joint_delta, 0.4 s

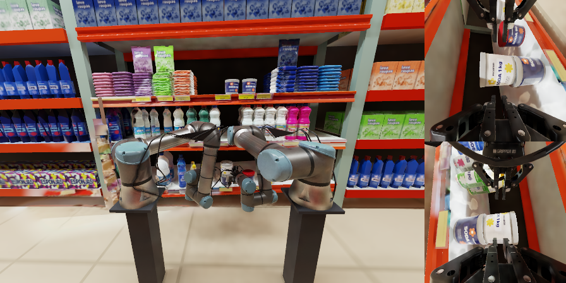R joints 105 -3 115 -282 -91 97, 506 -84 -235, 96 23 -17, 19 -8 98, 16. L joints 42 -7 111 -271 -72 -95, 560 47 -231, 85 -49 -21, -19 9 -98, 15. Camera -559 14 277, 97 4 -25, 4 -100 -2

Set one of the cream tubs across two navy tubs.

R464494484522536494499 L513492459548487503501
